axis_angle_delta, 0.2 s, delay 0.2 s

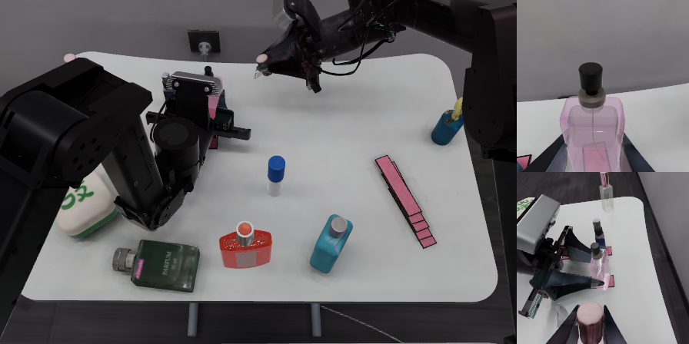R 481 -23 116, -2 88 -47, 99 -4 -12, 18. L 477 70 38, 96 -21 -18, -21 -98 0, 39. Camera -5 -5 691, 45 -1 -89, 0 -100 1

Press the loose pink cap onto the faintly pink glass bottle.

right position: 0.8 2.6 1.5; rotation: 0.88 -0.22 0.42 15.8; gripper: 0.6
left rotation: 0.32 -0.28 0.91 0.1; gripper: 2.7
